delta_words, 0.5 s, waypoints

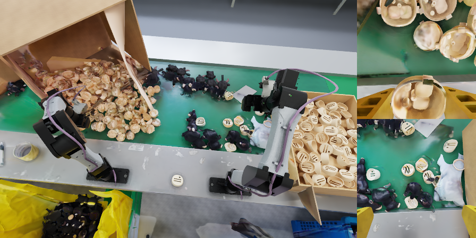R 345 631 411, 6 88 47, 99 -1 -11, 94. L -486 859 431, 1 100 8, 100 0 -9, 47. Camera 939, 2 88 48, 100 -2 0

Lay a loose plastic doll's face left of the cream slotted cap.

R right 0 L right 75 up 5 near 4 tipaway 0 close 44
